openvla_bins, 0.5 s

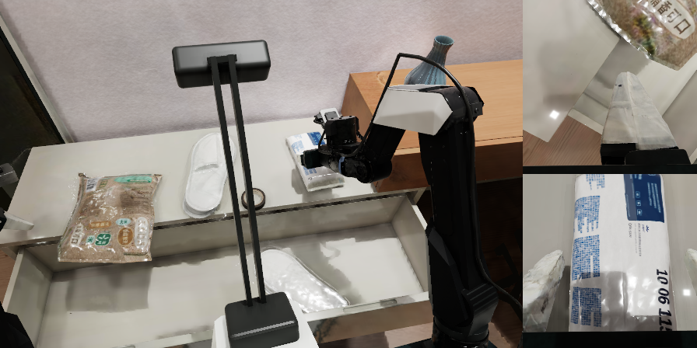R 152 -59 892, -18 -20 96, 97 -18 14, 100. L -507 110 720, 45 38 81, 71 40 -58, 0. Camera 987, 0 -64 -77

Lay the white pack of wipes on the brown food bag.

128 140 142 128 126 127 254 128 128 128 128 128 128 0
